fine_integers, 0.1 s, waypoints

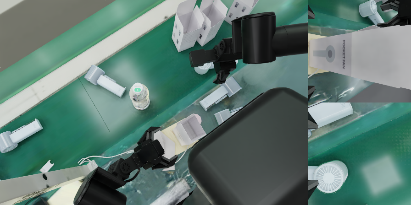R 287 -256 82, 4 10 -99, 91 -41 0, 80. L 171 31 104, -6 -82 -57, -100 8 0, 98. Camera 173 91 950, 16 -11 -98, -58 -82 0
28725,-25585,8154,-25893,-16646,-1343,8005,17118,3095,10440,15619,-16919,8215,9770

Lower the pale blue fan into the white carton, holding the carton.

31671,-25460,7916,-26266,-16445,-1146,8094,17158,3049,10422,15634,-16930,8204,9836
